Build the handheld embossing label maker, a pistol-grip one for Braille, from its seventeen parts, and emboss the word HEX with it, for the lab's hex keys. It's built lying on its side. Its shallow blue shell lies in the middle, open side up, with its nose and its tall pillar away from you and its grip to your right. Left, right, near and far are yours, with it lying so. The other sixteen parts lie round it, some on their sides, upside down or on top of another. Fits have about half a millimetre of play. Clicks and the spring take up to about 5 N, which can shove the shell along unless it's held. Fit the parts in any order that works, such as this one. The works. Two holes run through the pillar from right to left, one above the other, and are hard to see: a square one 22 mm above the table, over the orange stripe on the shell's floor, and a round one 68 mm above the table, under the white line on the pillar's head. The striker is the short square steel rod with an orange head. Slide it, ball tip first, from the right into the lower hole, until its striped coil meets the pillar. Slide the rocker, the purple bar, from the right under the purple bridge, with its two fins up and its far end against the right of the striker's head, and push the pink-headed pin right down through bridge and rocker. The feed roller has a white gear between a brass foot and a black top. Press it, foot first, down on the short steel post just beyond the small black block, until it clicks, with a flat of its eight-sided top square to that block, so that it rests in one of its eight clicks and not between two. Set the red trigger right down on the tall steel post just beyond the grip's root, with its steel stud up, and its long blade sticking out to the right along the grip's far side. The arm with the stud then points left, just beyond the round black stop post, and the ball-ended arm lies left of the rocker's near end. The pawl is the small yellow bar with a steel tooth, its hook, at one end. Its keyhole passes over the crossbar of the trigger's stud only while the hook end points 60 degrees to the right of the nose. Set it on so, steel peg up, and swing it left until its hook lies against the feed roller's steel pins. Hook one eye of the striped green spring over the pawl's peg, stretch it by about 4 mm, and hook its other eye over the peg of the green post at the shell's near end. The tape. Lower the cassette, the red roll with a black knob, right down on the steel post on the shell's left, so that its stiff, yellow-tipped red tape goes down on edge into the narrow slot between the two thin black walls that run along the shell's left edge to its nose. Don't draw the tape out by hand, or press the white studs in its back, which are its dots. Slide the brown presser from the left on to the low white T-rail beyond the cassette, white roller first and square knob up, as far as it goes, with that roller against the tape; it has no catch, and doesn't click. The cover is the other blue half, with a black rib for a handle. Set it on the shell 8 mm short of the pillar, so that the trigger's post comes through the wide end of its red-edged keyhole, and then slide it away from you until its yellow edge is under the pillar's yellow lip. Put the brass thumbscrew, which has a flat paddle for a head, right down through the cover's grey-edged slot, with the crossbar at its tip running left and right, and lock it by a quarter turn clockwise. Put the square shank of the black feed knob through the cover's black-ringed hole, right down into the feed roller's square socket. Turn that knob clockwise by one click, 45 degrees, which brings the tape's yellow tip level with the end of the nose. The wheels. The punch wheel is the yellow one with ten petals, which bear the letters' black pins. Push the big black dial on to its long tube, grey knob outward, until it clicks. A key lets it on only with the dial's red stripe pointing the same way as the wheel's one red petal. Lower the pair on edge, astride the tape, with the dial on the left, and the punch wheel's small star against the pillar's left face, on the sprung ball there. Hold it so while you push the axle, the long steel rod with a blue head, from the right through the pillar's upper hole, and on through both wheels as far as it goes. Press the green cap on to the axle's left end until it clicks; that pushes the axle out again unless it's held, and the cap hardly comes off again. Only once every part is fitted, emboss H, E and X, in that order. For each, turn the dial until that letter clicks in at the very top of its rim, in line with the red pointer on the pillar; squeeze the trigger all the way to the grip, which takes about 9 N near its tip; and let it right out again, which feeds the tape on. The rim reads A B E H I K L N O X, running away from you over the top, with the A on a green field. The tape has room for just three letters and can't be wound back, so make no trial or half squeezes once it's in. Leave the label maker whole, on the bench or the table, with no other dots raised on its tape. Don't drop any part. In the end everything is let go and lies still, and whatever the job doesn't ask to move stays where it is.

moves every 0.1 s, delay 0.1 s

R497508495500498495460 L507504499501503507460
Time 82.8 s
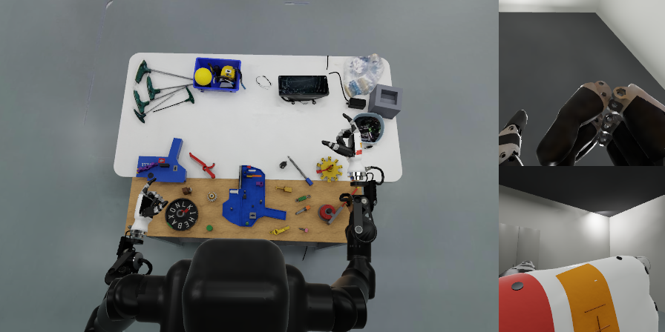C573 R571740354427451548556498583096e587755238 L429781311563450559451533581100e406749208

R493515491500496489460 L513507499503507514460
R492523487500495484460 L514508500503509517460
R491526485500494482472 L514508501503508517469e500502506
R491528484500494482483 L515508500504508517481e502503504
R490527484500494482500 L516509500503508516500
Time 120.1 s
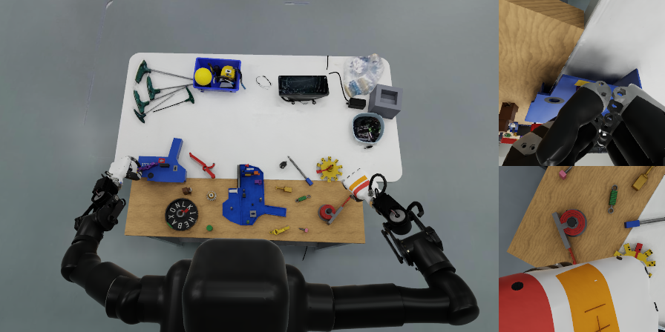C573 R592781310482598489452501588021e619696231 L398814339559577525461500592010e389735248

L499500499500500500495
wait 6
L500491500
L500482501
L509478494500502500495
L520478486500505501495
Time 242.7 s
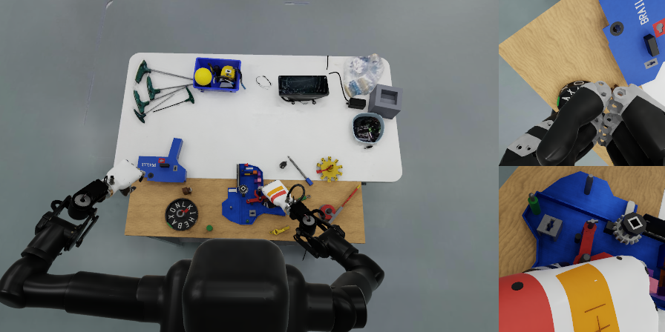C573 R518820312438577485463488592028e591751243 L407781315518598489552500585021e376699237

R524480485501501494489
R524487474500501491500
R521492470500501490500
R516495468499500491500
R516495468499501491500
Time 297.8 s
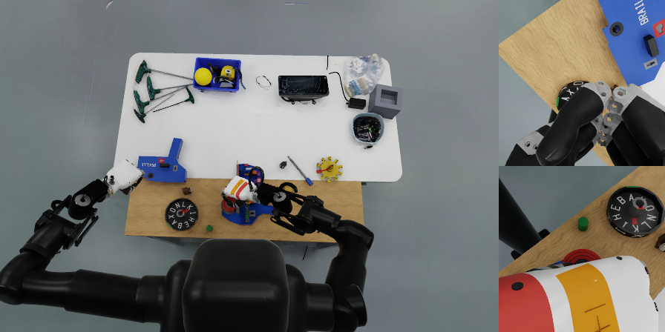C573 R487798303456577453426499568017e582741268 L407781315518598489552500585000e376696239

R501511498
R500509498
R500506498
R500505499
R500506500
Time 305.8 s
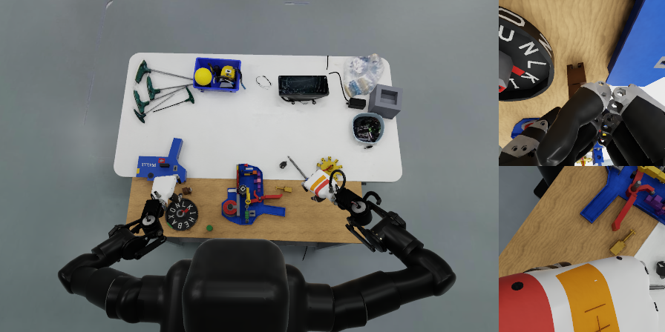C573 R561790310472593477443503582024e616708245 L439810318547587515485490598036e390738241

R524492501502502497500 L502503498e506509491
R531490502503503497500 L502502498e506510489
R538488502503504496500 L504506493
R525492501502503497500 L503503496
R523492501502502497500
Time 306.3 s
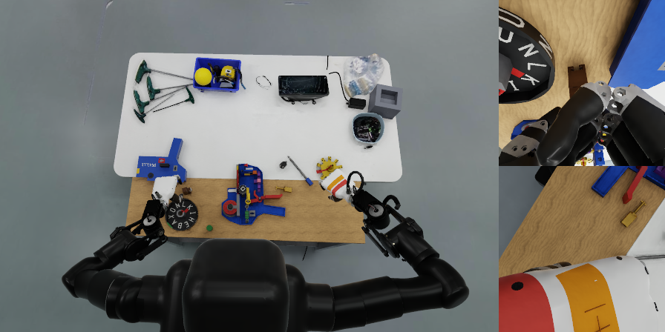C573 R575786311476596482446502584024e618701239 L439811318547587515485491598036e391740238

R525491501502502497500 Le505507492
R527491502502503497500 Le506508490
R518494502502502498500 L503504494
R515495501 L500501499
R514495501501501499500
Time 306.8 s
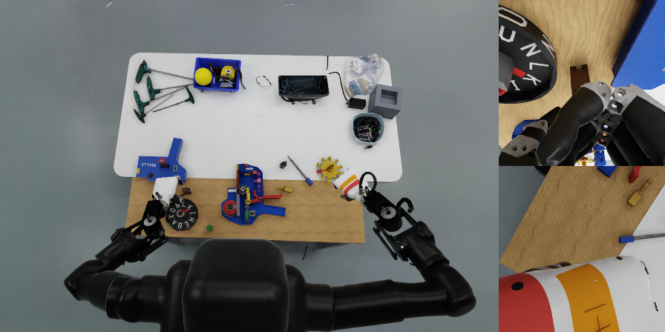C573 R585783311480597486449502586024e619697235 L440811318547587515485491599036e393742236

R514495501501502498500 Le507508490
R510496501 Le508509489
R507497501 L502504495
R507497501501501499500
R507497501 L498499502
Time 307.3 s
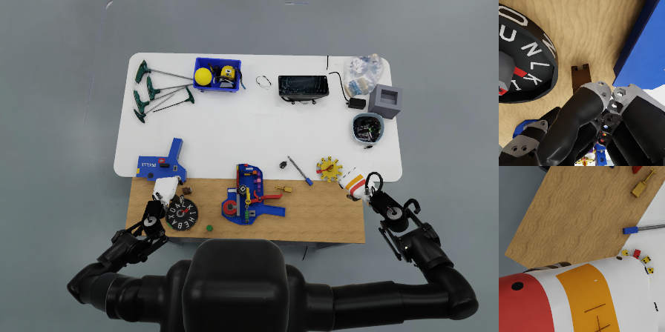C573 R590781311481597487450502587024e619695234 L440811317548587515485491599036e394744234

R508497501 L498499502e508508491
R508497501501501499500 Le509509489
R507497501 L503503496
R503498500
L499499502
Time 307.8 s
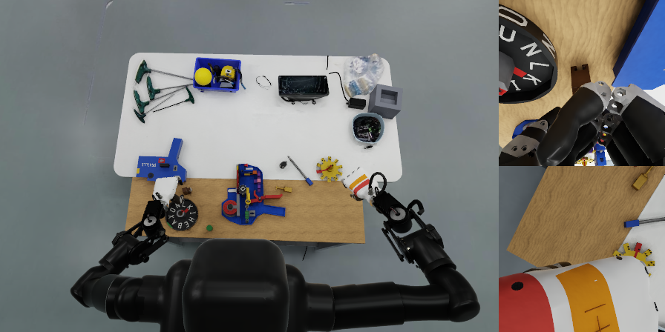C573 R592780311482598488451502587024e619694233 L440811318548587515485491599036e396746232

L499499501
L499500500
hold
hold
hold
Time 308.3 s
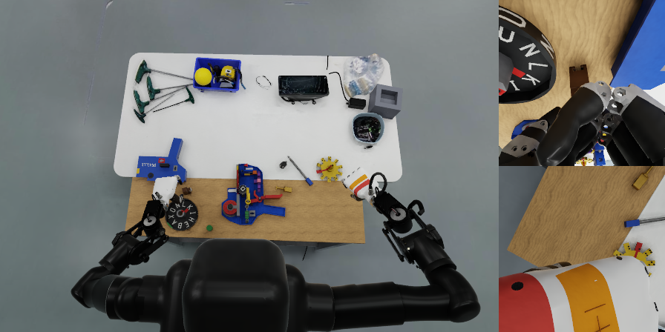C573 R592780311482598488451502587024e619694233 L440811318547587515485491598036e396746232

hold
L501505501
L503511501
L504513502
L504511503e512510497
L503509503e512510496
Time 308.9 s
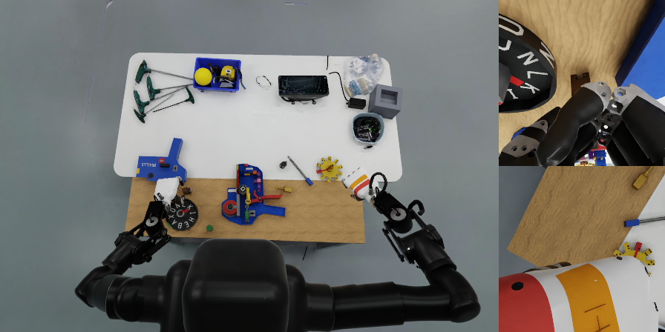C573 R592780311482598488451502587024e619694233 L440815318547587515485491598036e398748232

L505510498
L503508499
L502506501
L502505501
L502504502
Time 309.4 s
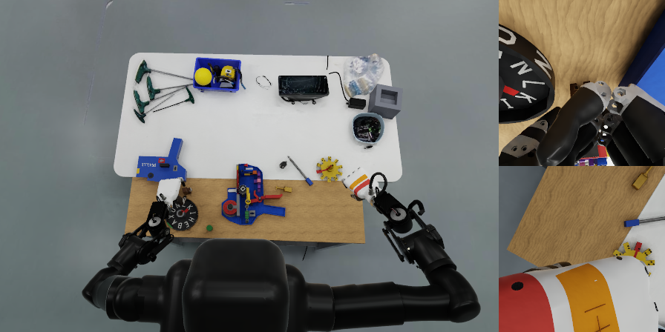C573 R592780311482598488451502587025e619694233 L441819318547587515485491598036e402751231

L502504502
L502502502
L501500502e504503498
L501499502e504502498
L501501499500500499461
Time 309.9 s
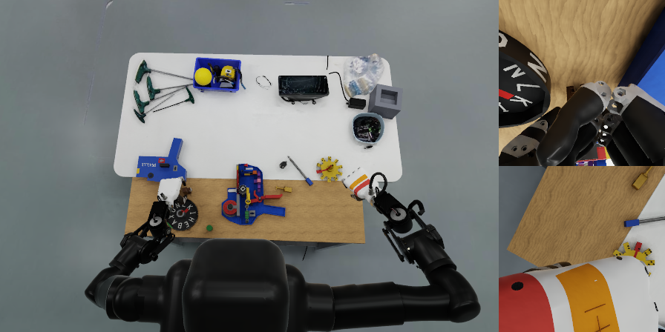C573 R592780311482598488451502587025e619694233 L442820319547587515485491598036e403752231

L501501499500500500461
L499501500500500500484
L499501500500500500484
L499500500500500500484
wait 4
R492505499501499501472 L499492500
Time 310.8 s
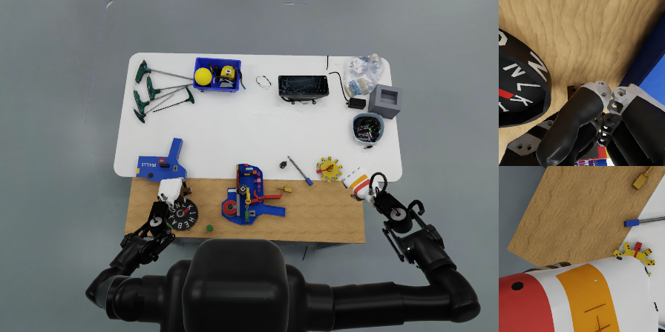C573 R592780311482598488451502587025e619694233 L442820319548586515485491598022e403752231

R483509498501498501472 L500483500
R473515495500497502493 L510479502501502500490
R468517495501496502500 L520482501501504500490
R469517494501496502500 L522484502501505500490
R468517494501496503500 L529489504501506499490
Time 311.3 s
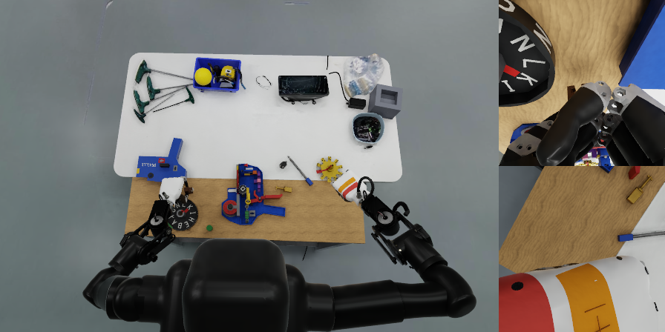C573 R582785310481598490448498585000e619698235 L446814318547587513488492599022e403751231

R467518494501496503500 L535494505501507499490e516510508
R465519494500496503500 L539495505501508499490e519511509
R477512496500497502500 L527496503501505498490
R477511496500497502500 L527496503501505498490
R472515495501497502500 L532498503501506499490
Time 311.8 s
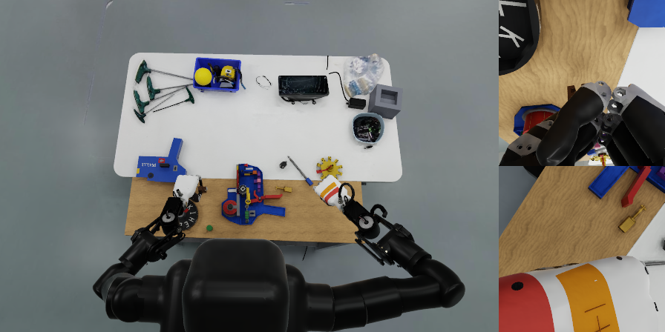C573 R569793308478597491443495582000e618706239 L459813319549587508499492600022e408754234

R465518493501496502500 L539497505501507499490
R477512495500498502500 L525496505501504499490
R477512495500497502500 L521496504501504499490
R473515496501497502500 L523499503501505500490
R465518494501496503500 L528499503501506499490
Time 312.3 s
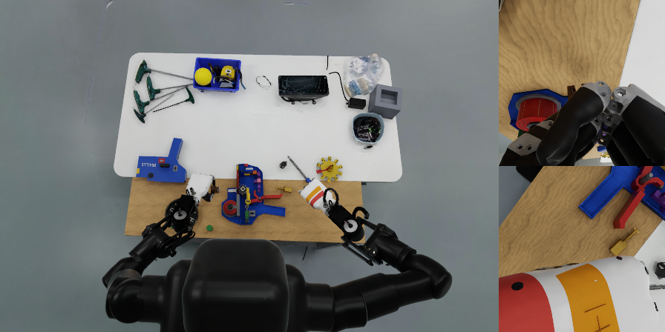C573 R556799307476597492440492579000e616714243 L472813319549587503508492599022e413756239

R478512496501498502500 L519498503501504499490
R478512495500498502500 L510503503e500498510
R473515496501497501500 L506508502e499497510
R465518494501495502500 L501509505
R477512495500497502500 L501505504
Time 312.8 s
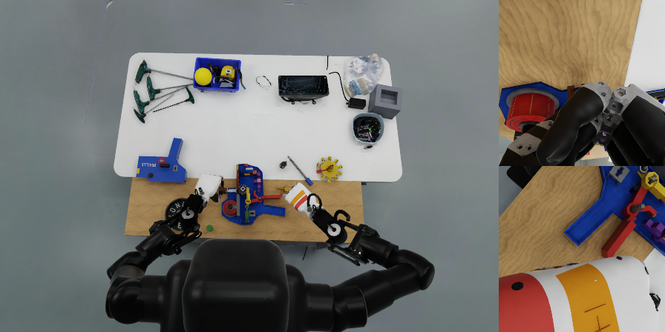C573 R543806305474596493436488576000e611724247 L478816319550587501513492599022e415756243

R478512496500498502500e489511513 L503504502
R474516496501497502500e485514516 L504504502
R466518496502496502500 L504505501
R478511498501497501500 L504502501e498497507
R483514496 L504499502e496496508
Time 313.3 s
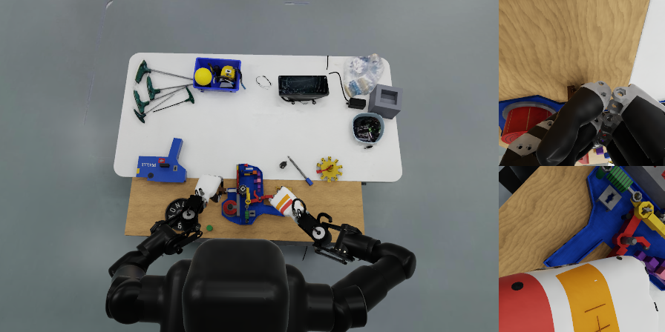C573 R531813303471596493433485573000e605732253 L478820319550587501513492599022e416757244

R487519498501498501500 L499496506
R485520496e485510513 L500497504
R490514497e488503514 L501498501
R496510499 L501498501
R501510499 L501498501
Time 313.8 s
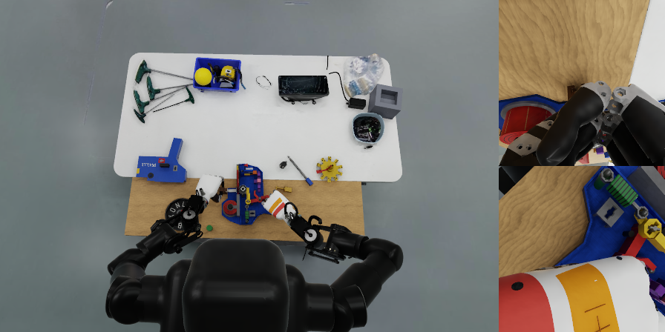C573 R525821302470595493432483571000e599737256 L478820320550587501513491599022e415756246

R503511497 L501498501
R501509497e496500506
R500506497e496498508
R501503499
R502503499
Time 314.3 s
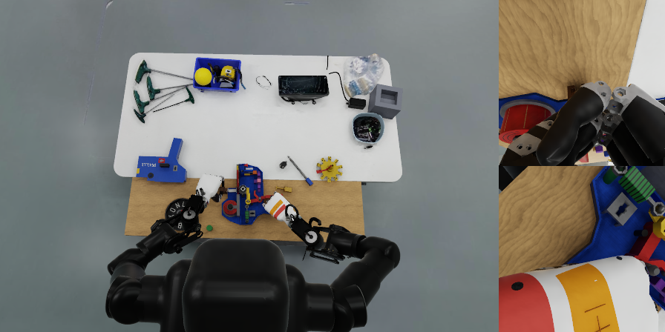C573 R527825301470595493432484571000e598737258 L478819320550587502513491599022e415756246

R503504498
R503505496
R502504497e498498505
R502504497e498497506
R502504497
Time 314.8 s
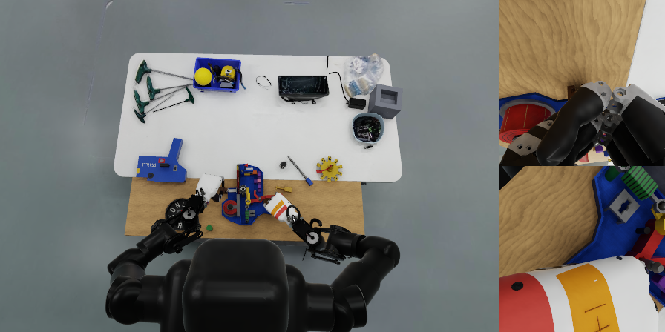C573 R527826301469595494432482571000e598737258 L478819320550587502513491599022e415756246

R502504497
R502504497
R502504497
R502504497
R502504497
R501504496
R501503496 L502501501500501500490
R501503496 L505502501
R501503496 L504502501
R501503497 L505500500
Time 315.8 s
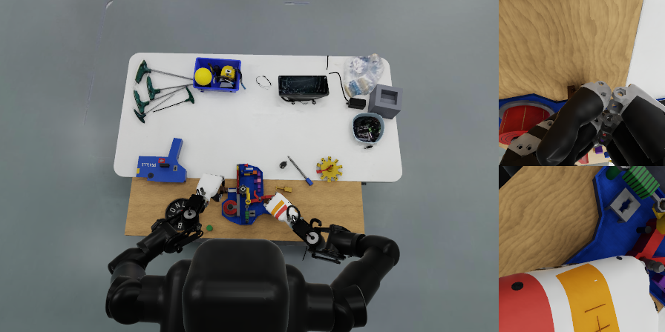C573 R528826301469595494432482571000e597737259 L479820320550587501513491599021e415756246

R501503497 L506500499
R501503497 L507500499
R501503497 L508499499
R501503497 L510499499
R501503497 L512499499e503499506
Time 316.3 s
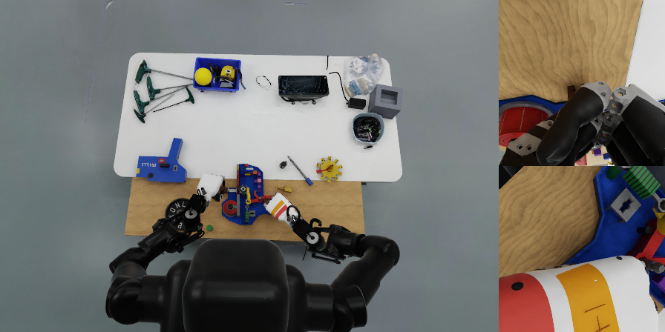C573 R528826301469595494432482571000e597737259 L479820321549587502513491599021e416756247

R501503497 L500500500500500500490
R501503497 L500500500
R501503497
R501503497
R501503497
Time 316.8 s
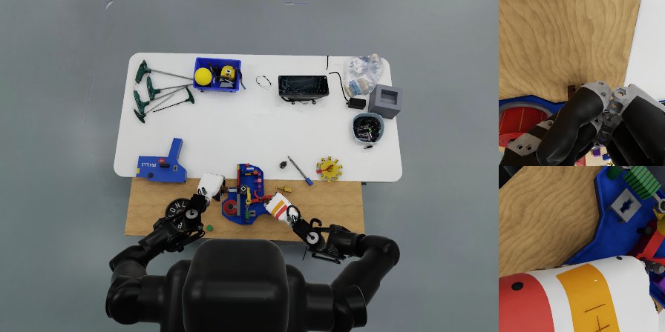C573 R528826301469595494432482571000e597737259 L479820321548587502512491599021e416755248

R501503497
R501503497 L499499499500501499490
R501503497 L497497498500503499490
R501503497 L496497498
R501503497 L497499499
R501503497 L498501499
R501503497
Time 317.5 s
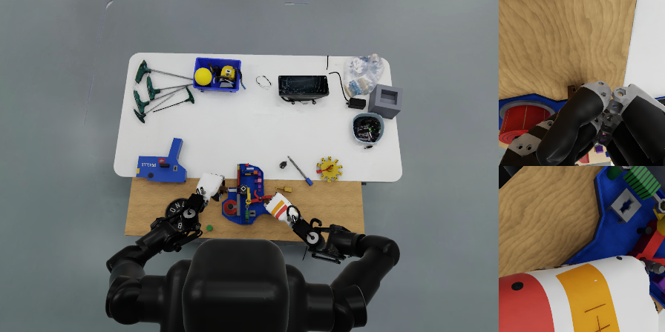C573 R528826301469595494432482571000e597737259 L479819321549587501515490598021e414755248

R501503497
R501503497
R501503497
R501503497
R501503497
R501503497
R501503497 L502500500
R501503497 L504501500
R501503497 L505501500
R501503497 L506500501
R501503497 L506500501
R501503497 L506499501
R501503497 L507499501
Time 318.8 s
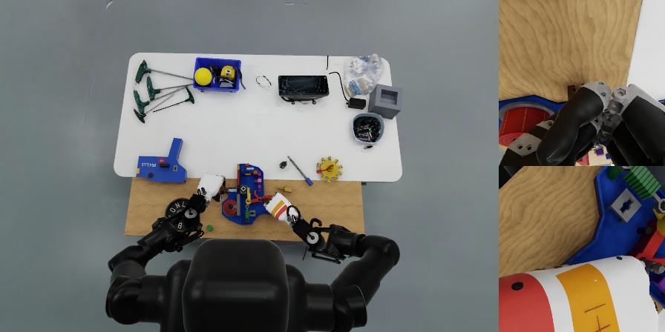C573 R528826301469595494432482571000e597737259 L479820320549587501514491599021e415755248

R501503497 L508498501
R501503497 L500500500500500500490
R500503497 L500500500
R500503497
R501503497
R501503497
R500503497 L499498500
R500503497 L497496501501502500490
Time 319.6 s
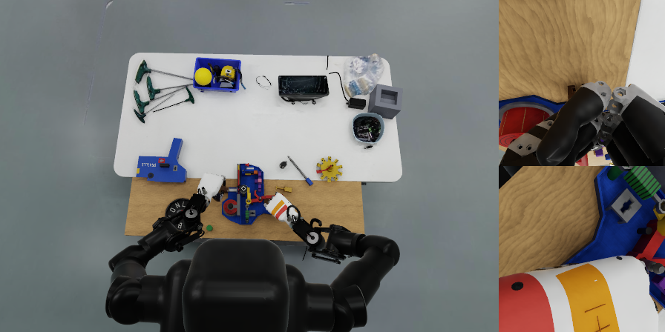C573 R528826301469595494432482571000e597737259 L479820321549587501514491599021e415755248

R501503497 L497496501
R501503497 L497499501
R500503497
R500503497
R501503497
R501503497
R500503497
R500503497
R501503497
R501503497 L499500501501501501490
R500503497 L502500501
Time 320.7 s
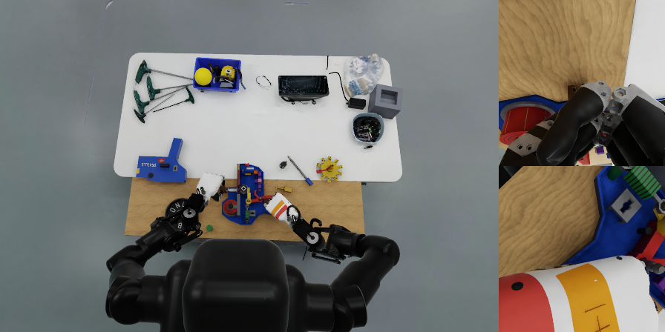C573 R528826301469595494432482571000e597737259 L478819321548587501516490598021e414755248

R500503497 L505501500
R501503497 L507501500
R501503497 L507500500
R500503497 L506500500
R500503497 L507499500
